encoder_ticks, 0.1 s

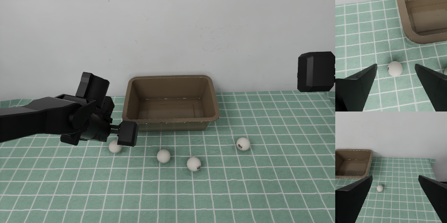R joints 1 70 75 -45 -1 1, 353 -286 306, 76 3 -65, 3 -100 -2, 86. L joints -17 100 60 -21 -4 -7, 393 189 80, 48 -8 -87, -16 -99 -1, 70. Camera 25 15 559, 69 2 -73, -1 -100 -3
2064,2848,2897,1539,2039,2056,86,1851,3186,2733,1806,2003,1971,70

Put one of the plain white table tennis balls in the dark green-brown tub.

2064,2848,2897,1539,2039,2056,86,1852,3197,2722,1829,2007,1971,69
